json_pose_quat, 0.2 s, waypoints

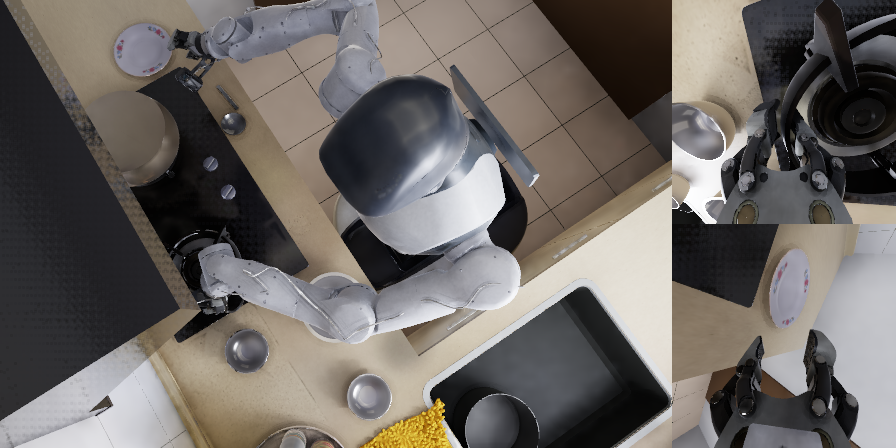R 257 -730 279, 52 -63 -58, 38 -45 81, 58. L 544 -66 231, 38 7 -92, -17 -97 -15, 14. Camera 299 158 1574, -11 -16 -98, -84 54 0
{"right": {"position": [0.257, -0.730, 0.279], "rotation": [0.429, 0.837, 0.304, 0.153], "gripper": 0.058}, "left": {"position": [0.544, -0.066, 0.231], "rotation": [0.055, -0.975, 0.097, -0.190], "gripper": 0.014}}

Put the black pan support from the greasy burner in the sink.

{"left": {"position": [0.548, -0.067, 0.246], "rotation": [0.054, -0.974, 0.097, -0.197], "gripper": 0.000}}
